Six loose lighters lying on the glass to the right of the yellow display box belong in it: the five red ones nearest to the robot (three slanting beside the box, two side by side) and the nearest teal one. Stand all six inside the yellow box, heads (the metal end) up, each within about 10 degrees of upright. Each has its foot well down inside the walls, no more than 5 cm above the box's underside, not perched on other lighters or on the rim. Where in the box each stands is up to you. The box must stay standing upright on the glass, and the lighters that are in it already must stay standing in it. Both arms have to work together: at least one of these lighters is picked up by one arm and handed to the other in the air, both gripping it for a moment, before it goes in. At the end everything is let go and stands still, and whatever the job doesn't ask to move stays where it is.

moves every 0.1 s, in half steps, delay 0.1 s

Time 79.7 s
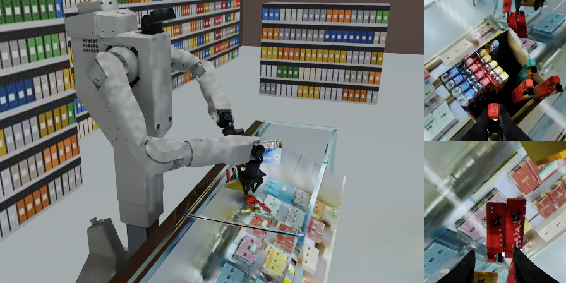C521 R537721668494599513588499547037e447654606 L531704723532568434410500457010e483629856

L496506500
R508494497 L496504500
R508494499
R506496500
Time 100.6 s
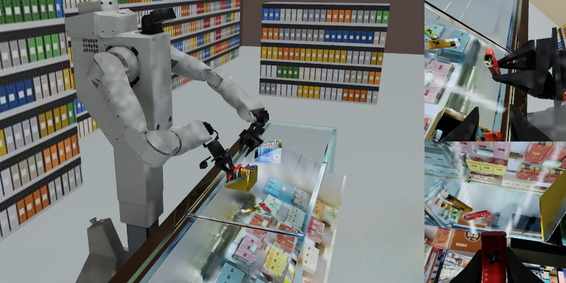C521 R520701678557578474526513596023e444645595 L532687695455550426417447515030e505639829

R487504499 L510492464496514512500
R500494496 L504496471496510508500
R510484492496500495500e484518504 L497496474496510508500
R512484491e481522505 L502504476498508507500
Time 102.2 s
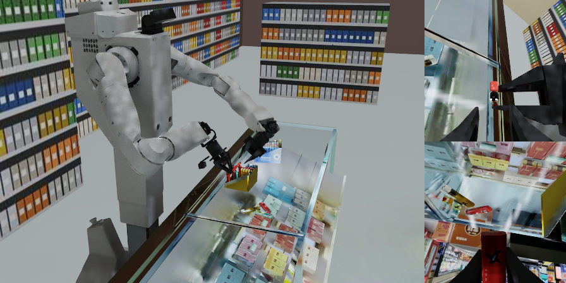C521 R519701678559576472525516596023e437652597 L530689683439540432427438529030e513643813

L503494501
L502496499
hold
hold
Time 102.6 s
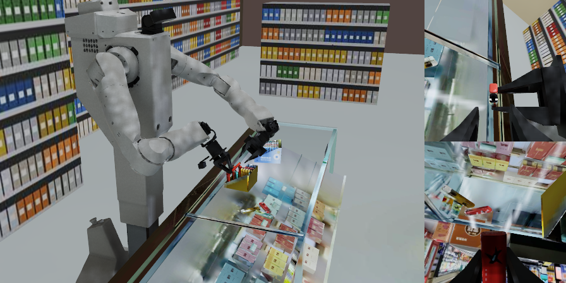C521 R518701678559576472525516596023e437653597 L530688683439540432427438529030e513643813

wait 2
L491510493
L479518484
L472522476
L464522471
L464520471
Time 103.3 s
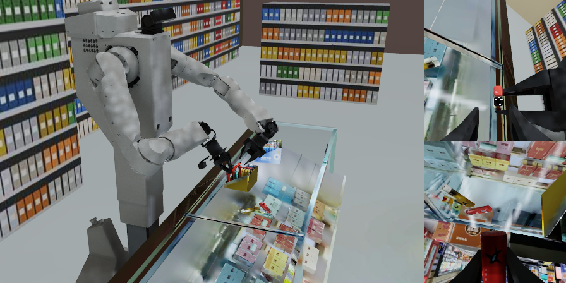C521 R518701678559576472525516596023e437653597 L529690680440541431426439528030e513644812

L469518473
L479512484499500503470
L488506492499500503470
Re492508503 L492504496500500500483
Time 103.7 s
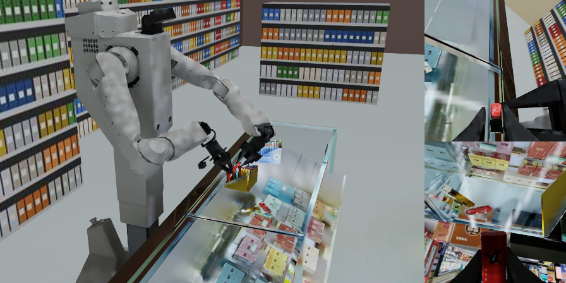C521 R518701678559576472525516596023e437653597 L524692676440540431427438529013e512647810

Re492508503 L495506498500500500491
L495506498500500500491
L495506498500500500491
R501498502500500500518 L495504498
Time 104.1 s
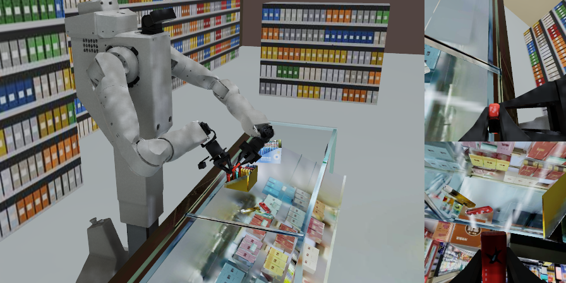C521 R518701678559576472525516596023e436654597 L524692676440540431427438529010e512647810

R503496501500500500518 L497504497
R501498502500500500513 L496502500
hold
R489486506
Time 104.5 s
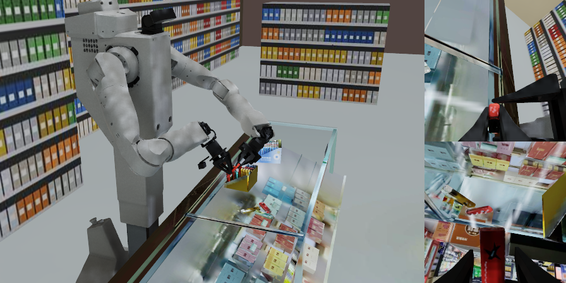C521 R518701678559576472524516596040e436654597 L524693676440540431427438528010e512647809

R478474510
R469468492 L504492500e510488498
R467472468 L510486498e512486498
R465472440 L520482518504494494491
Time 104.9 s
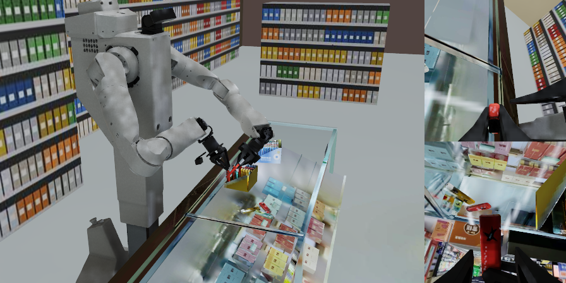C521 R514696679559576474524515596040e435653596 L523694676439540431427438529010e512647810

R467468429 L526476537504488488491
R475474445 L520484544505488490491
R478476446 L518496561508482486491
R475474443 L511500571510476481491
